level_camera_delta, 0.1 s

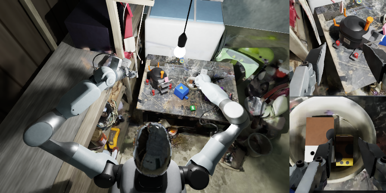R 428 1139 816, 16 84 52, 96 0 -29, 35. L -79 804 683, 38 64 67, 87 0 -49, 50. Camera 1188, -1 85 52, 100 1 0

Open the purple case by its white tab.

R499501499500500500505 L500500500500500500499
